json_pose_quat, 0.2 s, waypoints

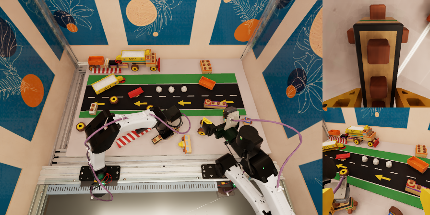R 173 -232 276, 90 37 -23, 37 -93 -6, 93. L 197 -33 42, 10 -18 -98, -87 -50 0, 31. Camera -166 -1 943, 50 -1 -87, -1 -100 0
{"right": {"position": [0.173, -0.232, 0.276], "rotation": [0.139, -0.775, -0.130, -0.603], "gripper": 0.093}, "left": {"position": [0.197, -0.033, 0.042], "rotation": [0.054, 0.861, -0.498, 0.090], "gripper": 0.031}}

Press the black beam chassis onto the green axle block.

{"right": {"position": [0.184, -0.215, 0.276], "rotation": [0.108, -0.801, -0.202, -0.553], "gripper": 0.053}, "left": {"position": [0.196, -0.031, 0.050], "rotation": [0.050, 0.861, -0.498, 0.089], "gripper": 0.065}}
